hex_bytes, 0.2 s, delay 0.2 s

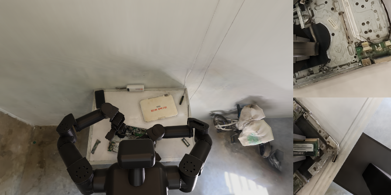R 20 1239 193, -1 100 -5, -83 -3 -56, 28. L -175 1235 332, -2 100 -6, -88 1 48, 23. Camera 1266, 1 90 44, 100 -2 0

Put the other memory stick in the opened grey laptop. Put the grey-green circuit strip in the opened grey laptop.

8307BD7247FD8047F98DE82580978080A80380196D
